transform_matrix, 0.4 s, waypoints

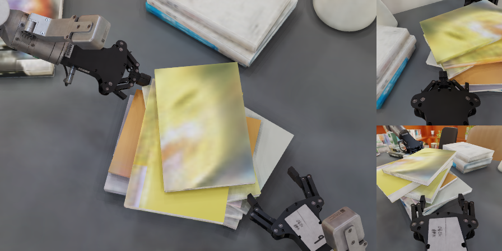R 336 -46 77, 54 83 -17, 84 -54 0, 70. L 420 219 84, 20 -86 -46, -98 -17 -11, 0. Camera 120 3 801, 33 15 -93, 41 -91 0
right matrix: 0.092 0.839 0.537 0.336 0.143 -0.545 0.826 -0.046 0.985 0.000 -0.170 0.077; gripper: 0.070
left matrix: -0.020 -0.979 0.204 0.420 -0.476 -0.170 -0.863 0.219 0.879 -0.114 -0.463 0.084; gripper: 0.000

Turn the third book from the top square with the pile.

right matrix: 0.091 0.840 0.535 0.345 0.143 -0.543 0.828 -0.049 0.986 0.001 -0.169 0.077
left matrix: -0.008 -0.982 0.188 0.405 -0.473 -0.162 -0.866 0.221 0.881 -0.096 -0.463 0.078
